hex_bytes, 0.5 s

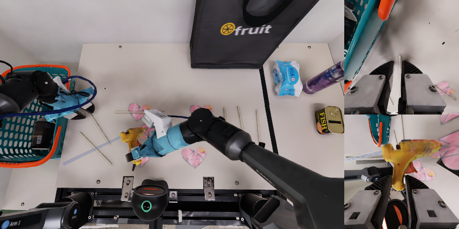R -115 489 12, -77 59 -25, 52 80 29, 32. L -331 568 172, -2 100 1, 79 0 61, 17. Camera 585, -1 96 28, 100 1 0

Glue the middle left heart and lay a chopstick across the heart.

7FA822819800800800FFF7FF7FE8307F680B800D03
